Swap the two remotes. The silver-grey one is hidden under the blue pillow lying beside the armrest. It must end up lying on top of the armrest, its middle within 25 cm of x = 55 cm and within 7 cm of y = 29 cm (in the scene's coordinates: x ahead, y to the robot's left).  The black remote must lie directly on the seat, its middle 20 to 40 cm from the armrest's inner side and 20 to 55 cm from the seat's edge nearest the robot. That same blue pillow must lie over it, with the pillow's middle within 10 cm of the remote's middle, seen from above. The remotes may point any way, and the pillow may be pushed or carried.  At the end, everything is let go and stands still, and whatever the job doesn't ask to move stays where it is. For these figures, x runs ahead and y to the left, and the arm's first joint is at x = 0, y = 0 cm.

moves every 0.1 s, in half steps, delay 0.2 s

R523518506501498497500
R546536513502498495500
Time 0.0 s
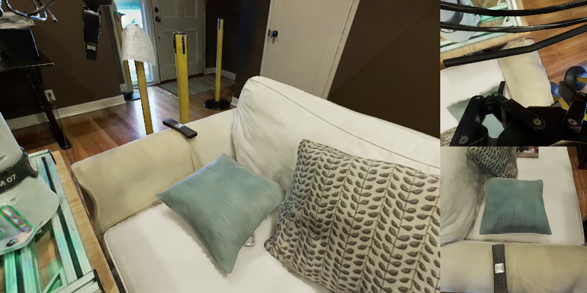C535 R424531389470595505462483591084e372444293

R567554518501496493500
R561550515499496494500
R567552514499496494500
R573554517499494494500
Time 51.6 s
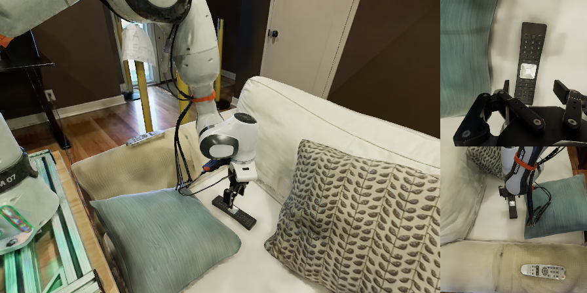C535 R522654387500600500555500584072e464494369

R412412443505446515506
R415412446507446514500
R416412448507446514500
R416414448507444514500
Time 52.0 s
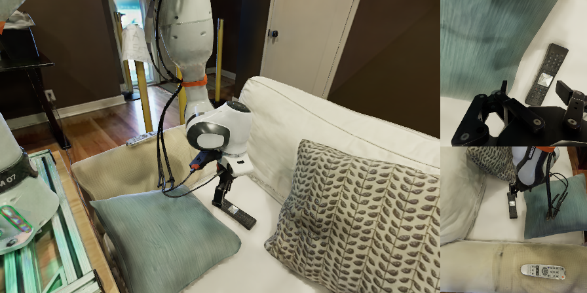C535 R508641377492600499529504596080e462477361

R419422449507446514500
R422430451506448513500
R441444462505460511500
R442452464504464512505
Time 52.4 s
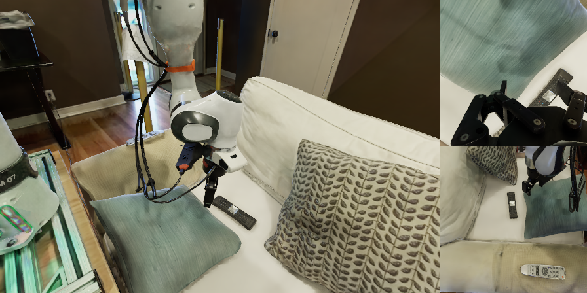C535 R495631369486599498502503600080e458466354

R440458460502466513505
R437458458499466512500
R433464451499466512500
R433466446497464513500
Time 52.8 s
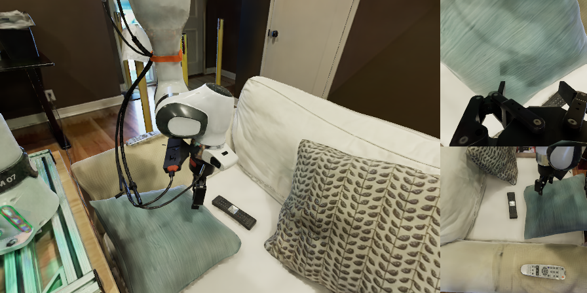C535 R485626362480598495485502599084e454459349

R434470443497464513500
R457474459497474508500
R457478459497474508500
R455480458497472508500
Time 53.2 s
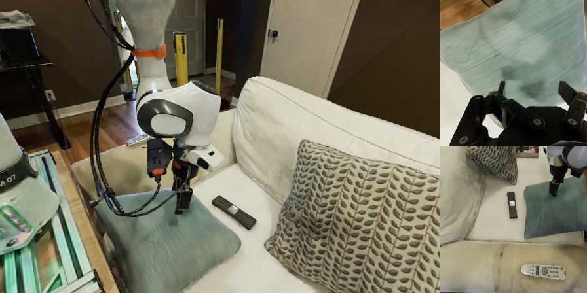C535 R474624355476596490471503596084e451455347

R447480451496468511500
R461482461496474506500
R459482462496472506500
R456482461496470506500
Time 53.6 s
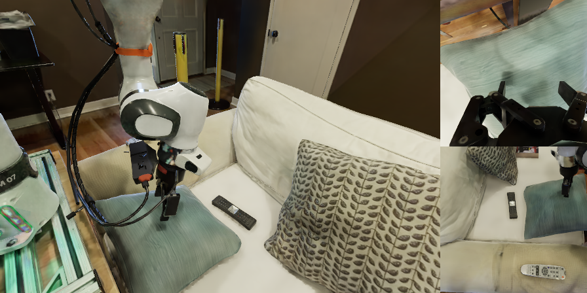C535 R464623347472595485459502591084e449452346

R452482457497468508500
R465484466498474505500
R472484471499476503500
R481486476501478502500
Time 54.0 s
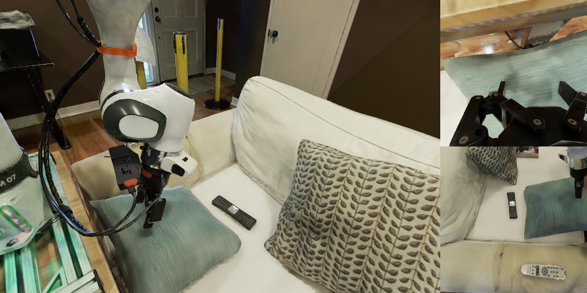C535 R453621339468592478447502585084e446450346

R486488480500478500500
R493490486502482499500
R500494491501484497500
R506494495503486496500
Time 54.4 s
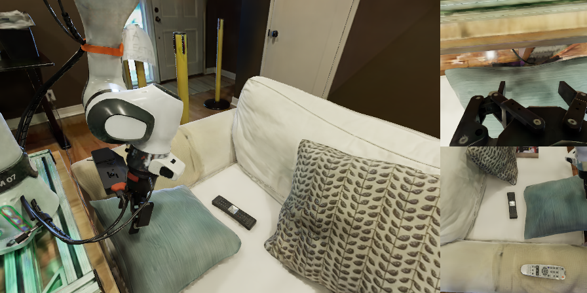C535 R447620334467591474440501580084e444449346

R510496497503488496500
R511496499503488496500
R513496498503488496500
R513496500503488496500
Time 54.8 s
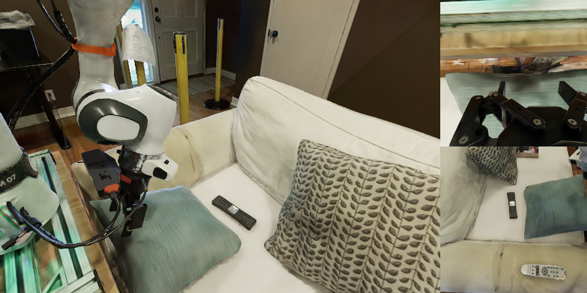C535 R443619331466590472436500577084e443449347

R517496503503490496500
R521498507504492494500
R525498510504494494500
R526498512504496494500
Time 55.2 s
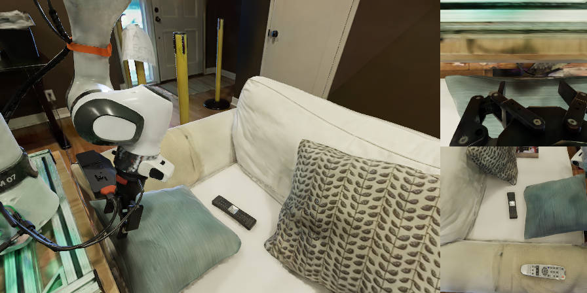C535 R441619330466589470434500575084e443449347

R528498511504496494500
R528498511504496494500
R525498510504496494500
R518500509
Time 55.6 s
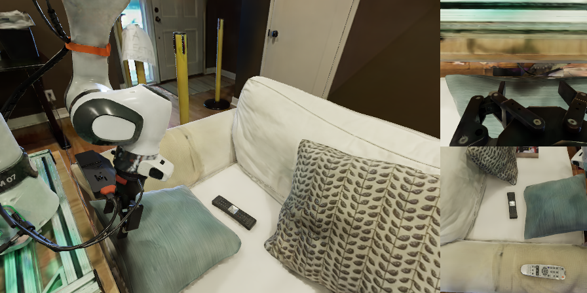C535 R442619330467590471433500574084e443449347

R512502505
R505502502
hold
hold
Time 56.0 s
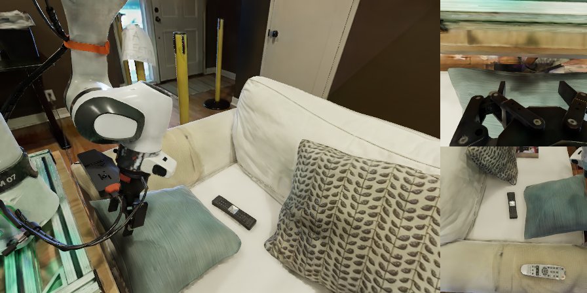C535 R444618331470591472432500573084e442448346

hold
hold
hold
hold
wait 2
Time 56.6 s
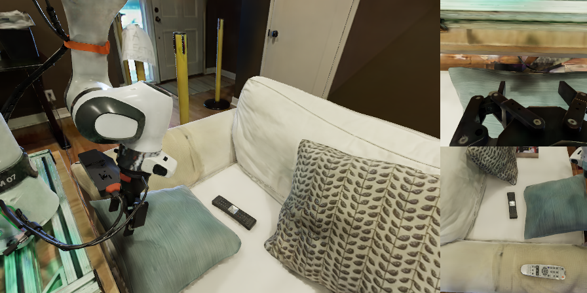C535 R444618331470591472432500573084e442448346

hold
hold
hold
hold
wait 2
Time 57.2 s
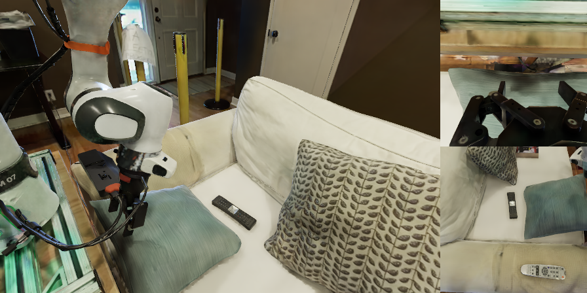C535 R444619331469591471432500573084e443449347

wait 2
R502530504
R503558505
R503586505
R498604505
R498614505500504504500
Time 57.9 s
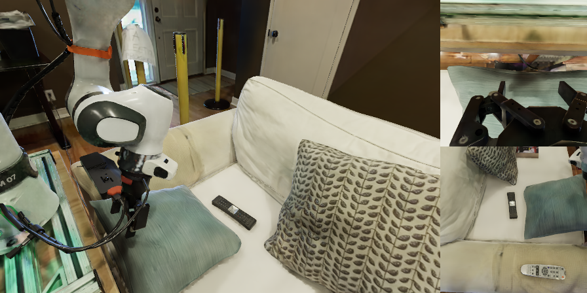C535 R445623332471591471432501573084e447453350

R498616505500504504500
R521610525501508502500
R542604540502508499500
R558580558502506499500
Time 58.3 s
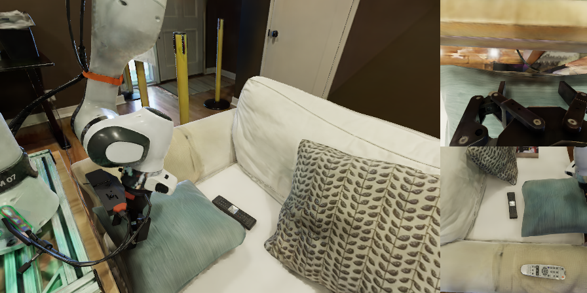C535 R444636331469590470431501572084e456466357

R567558572504506498500
R553534561503506501500
R553520561502506504500
R553512563500506504500
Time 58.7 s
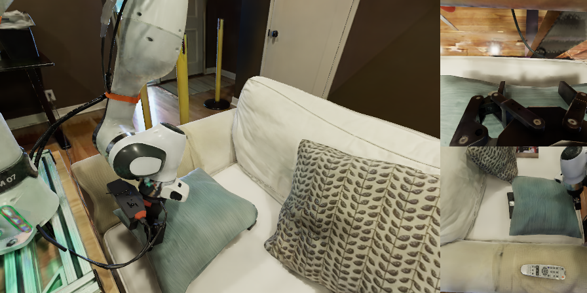C535 R453646339472591470431502572084e461476361

R541508551501508506500
R546508557501508506500
R548510561501508506500
R541508551501508506500
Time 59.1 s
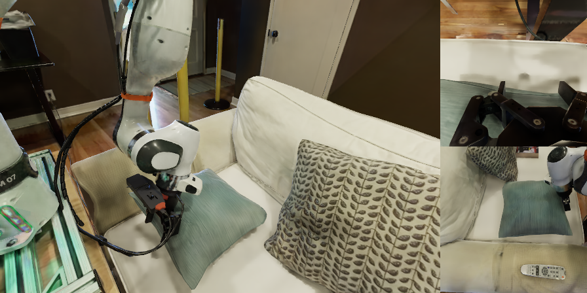C535 R461648347472591470431502572084e461477362

R546508557503506505500
R551510562503506505500
R540508554501508506500
R547508559501508506500
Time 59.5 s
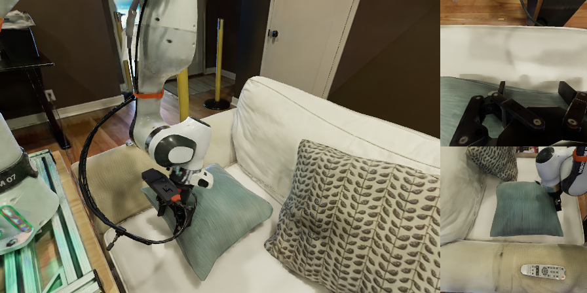C535 R469649354472591470430503572084e462478363

R553508565503508505500
R546508557503508505500
R551508562503506505500
R554508565503506505500
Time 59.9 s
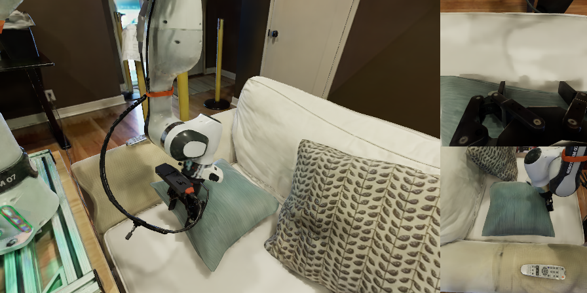C535 R475649361472591469431503572084e462480363

R552506559503508505500
R545506556503508505500
R518486531504508507500
R494464510504506507500
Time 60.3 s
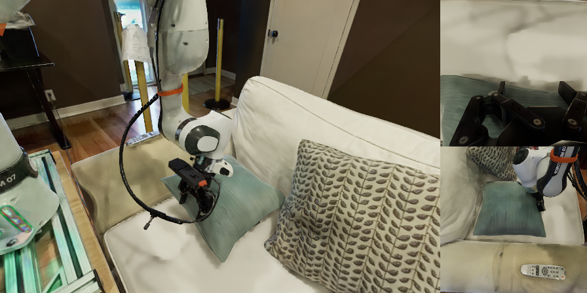C535 R483650368472591469431503572084e463482364

R475436495508506503500
R466408486511508499500
R467374487518508491500
R470350488523510484500
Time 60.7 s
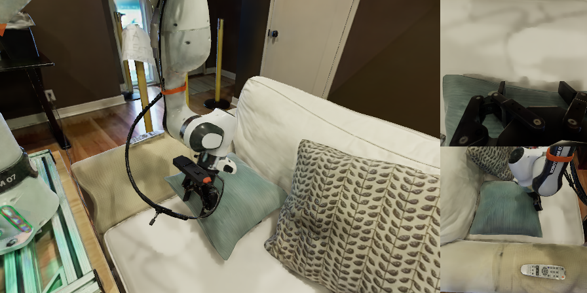C535 R485648369472591469431503572084e462480364

R471334487526510480500
R471328486527510478500
R471368486522508485500
R471412486514506493500
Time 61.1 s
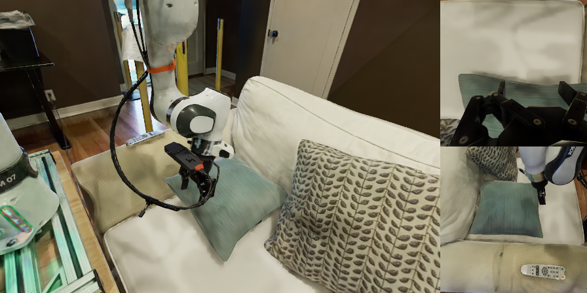C535 R484632369480596478433503574084e455465358

R474452488510504497500
R480478492507504501500
R484490495505504502500
R489492496505504502500
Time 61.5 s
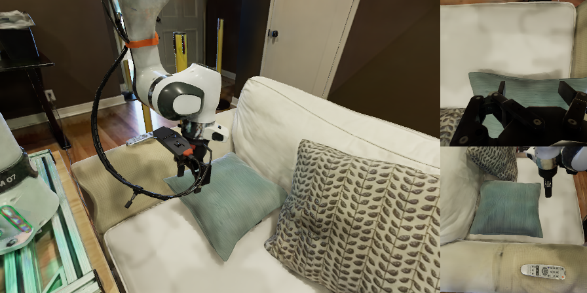C535 R482619368486598484434503575084e447453351

R493490499
R497490499
R497490499
R500492500
